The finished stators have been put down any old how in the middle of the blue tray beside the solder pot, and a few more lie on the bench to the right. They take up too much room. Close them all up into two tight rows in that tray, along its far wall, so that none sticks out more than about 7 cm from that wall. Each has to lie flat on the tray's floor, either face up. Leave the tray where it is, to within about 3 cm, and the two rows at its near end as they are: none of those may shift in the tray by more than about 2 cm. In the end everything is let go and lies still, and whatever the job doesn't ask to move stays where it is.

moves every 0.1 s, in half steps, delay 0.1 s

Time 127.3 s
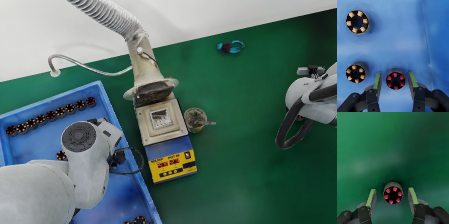C559 R615718378498599517600500510060e600574286 L453717328495598516596501527041e458572239

L500498500500500500460
L500498500500500500465
L500498500500500500465
L500498500500500500465
hold
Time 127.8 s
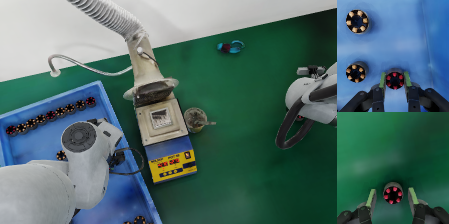C559 R615718378498599517600500510060e600574286 L453717328495598516596501527035e458571238

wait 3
L500474500
L499446502
L491432518
L484426533
L467450575496512499490
L453476615496524501490
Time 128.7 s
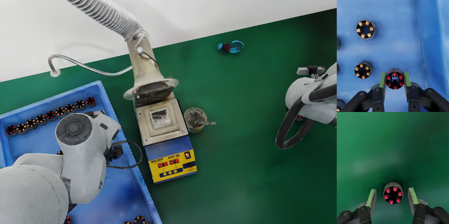C559 R615718378498599517600500510060e600574286 L452708331494598518596500527035e457569235

L441502655496536499490
L436526679494542498490
L440542687495542496490
L449550686494540494490
L467570654494530492490
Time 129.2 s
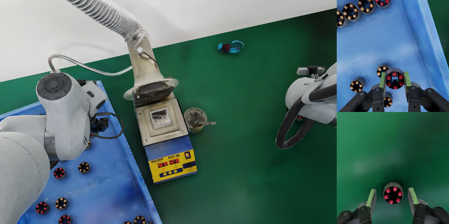C559 R615718378498599517600500510060e600574286 L440703354495598519600504507035e451576243

L480584622494520492490
L493586585497512490490
L502580560497508490490
L507568541497506490490
L506556532497504490490
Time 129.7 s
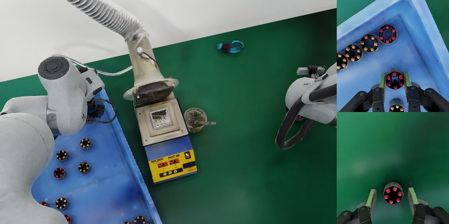C559 R615718378498599517600500510060e600574286 L435712370496598518600505497035e447591255

L507540524497504490490
L506530519497504490490
L507524515497502490490
L508522513497502490490
L507522509497502490490
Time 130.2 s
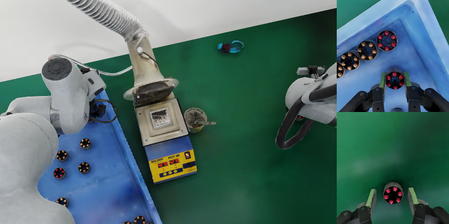C559 R615718378498599517600500510060e600574286 L435716372496598518600505497035e447595258

L507522509497502490490
L508524507497502490490
L508524507497502490490
L508524507497502490490
L508524507497502490490
L508524507497502490490
L506522508497502490490
L504516508498502493490
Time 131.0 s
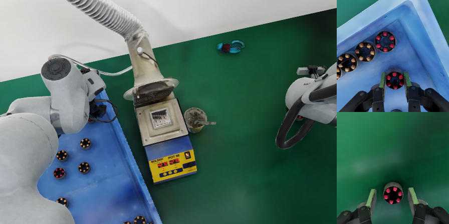C559 R615718378498599517600500510060e600574286 L436717372498598518600503496035e446596258

L502510505
L504508501
L504508499
L504508499
L504508499
L504508499
L505508498
L503508497
L503500499499502497514
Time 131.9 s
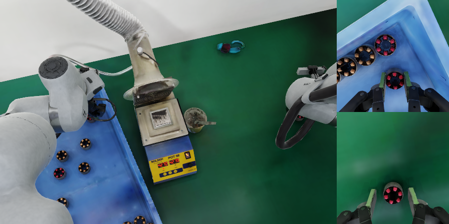C559 R615718378498599517600500510060e600574286 L435717373500598517600501496035e445597259

L500490500499502496511
L498486487504502495511
L497482471508502494506
L498482457511502493500
L500484441515500495500
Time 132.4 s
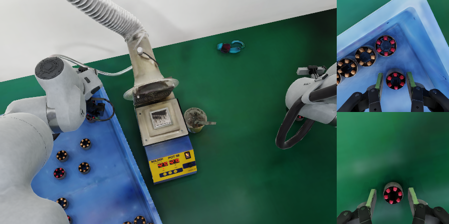C559 R615718378498599517600500510060e600574286 L435717373503598520600498495046e443596258

L500482434514500496494
L501482430513500500494
L495482441511524500473
L490482456509548499478
L495484485509544499481
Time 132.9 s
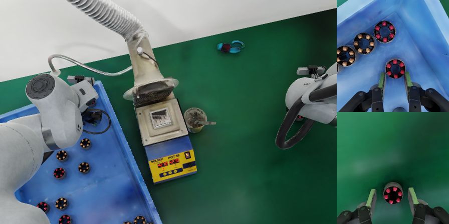C559 R615718378498599517600500510060e600574286 L435718368506596526599496489032e440592255

L500488513508528501491
L516492531508516501500
L534496548508510501500
L538500560509508499500
L532504566508506496500
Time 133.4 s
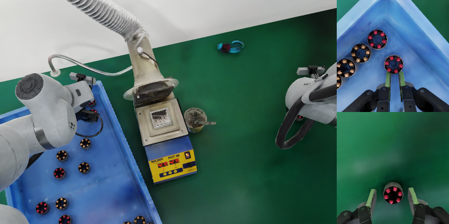C559 R615718378498599517600500510060e600574286 L436715371512595529596496473018e435593254

L523506567506504494500
L515506567503502491500
L508506549503502492500
L504506531
L501506515
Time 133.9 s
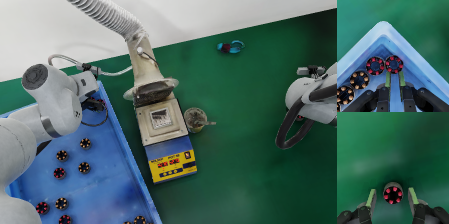C559 R615718378498599517600500510060e600574286 L439715382517593532595493471018e435600258

L506506506
L508506503
L508506501
L508506501
L508506501
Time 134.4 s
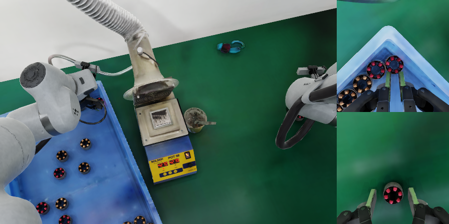C559 R615718378498599517600500510060e600574286 L439715382517593532595492471018e434601258

L498496482
L486484461
L477468426
L470452392
L470446345499500504540
L473446306498500506540
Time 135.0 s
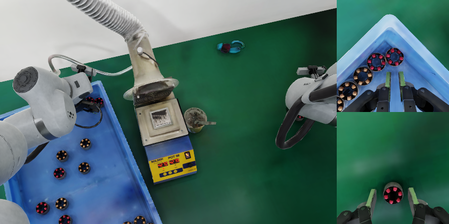C559 R615718378498599517600500510060e600574286 L436713376520592533595490470020e431595254

L477458278494480506540
L477468260488462509531
L475474253483442511521
L473474253481428512512
L469470258481420512500
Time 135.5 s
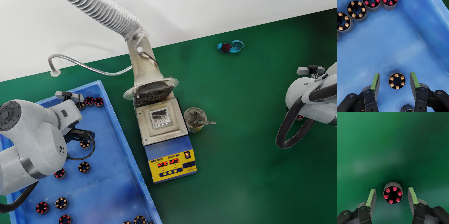C559 R615718378498599517600500510060e600574286 L433712347515594530598489486059e432578242

L469464264483416513500
L472462274485416512500
L475460283488416511500
L483462307490426509500
L491464329494434506500
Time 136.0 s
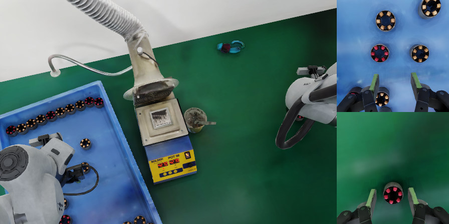C559 R615718378498599517600500510060e600574286 L427712311496598518594498535060e446564228

L504480368497452501500
L517494398501468498500
L524514426503480497500
L528526446505488498500
L525534460507494498500
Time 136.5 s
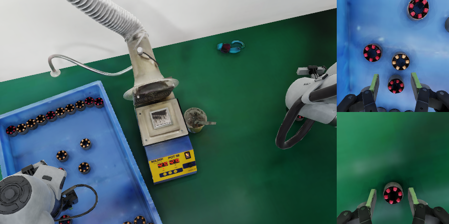C559 R615718378498599517600500510060e600574286 L426713291489599511582502557060e450559220

L520540469506496500500
L514526479506496500500
L510508491504496499500
L510496495505496498500
L511488500507496498500
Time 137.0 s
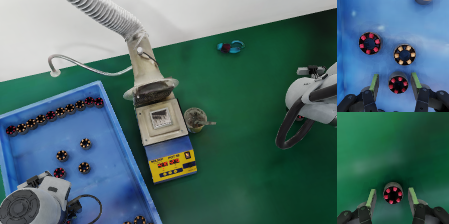C559 R615718378498599517600500510060e600574286 L427718288489599511583503556060e451561224

L509486499507496498500
L507486498507494498500
L507486498507494498500
L507486498507494498500
L507486498507496498500
L507486498507496498500
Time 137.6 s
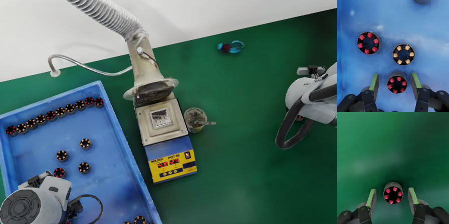C559 R615718378498599517600500510060e600574286 L428718288489599511582503557060e451561224

L506488496505496498500
L506488494
L506488494
L506488494
L506488494
L506488494
L505490493
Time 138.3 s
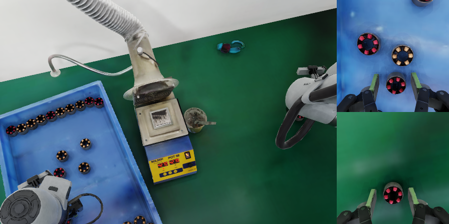C559 R615718378498599517600500510060e600574286 L428718289489599512582502558060e451561224

L505490491
L503492491
L503494492
L502496494
L502496494
